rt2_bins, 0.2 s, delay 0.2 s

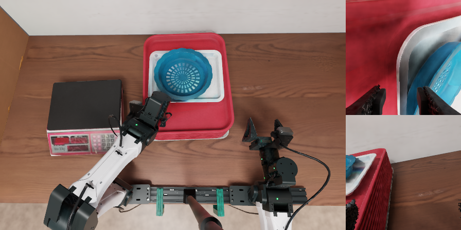R 241 -249 190, 100 2 -10, 0 -99 -17, 90. L 323 111 166, 67 -10 -73, 74 0 68, 29. Camera 32 45 916, 31 2 -95, 1 -100 -2

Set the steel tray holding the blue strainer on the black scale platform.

0 128 128 128 128 128 128 0 134 126 120 130 129 130 175
